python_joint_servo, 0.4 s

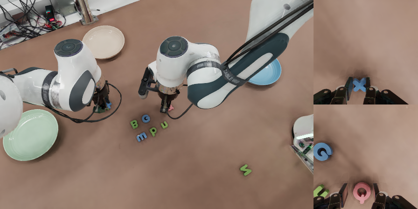R joints 29 29 19 -123 -19 150 14, 367 -95 20, 0 1 -100, 74 -67 0, 45. L joints -34 36 -7 -109 3 146 -97, 487 116 21, 1 -1 -100, 82 -57 1, 23. Camera 89 106 759, 37 -21 -91, -48 -88 1
right.servo_j([0.504, 0.500, 0.327, -2.145, -0.328, 2.618, 0.251])
right.gripper.move(0.045)
left.servo_j([-0.595, 0.624, -0.116, -1.898, 0.045, 2.555, -1.684])
left.gripper.move(0.023)

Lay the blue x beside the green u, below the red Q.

right.servo_j([0.481, 0.315, 0.391, -2.310, -0.243, 2.603, 0.330])
right.gripper.move(0.046)
left.servo_j([-0.603, 0.548, -0.129, -1.897, 0.048, 2.459, -1.667])
left.gripper.move(0.000)
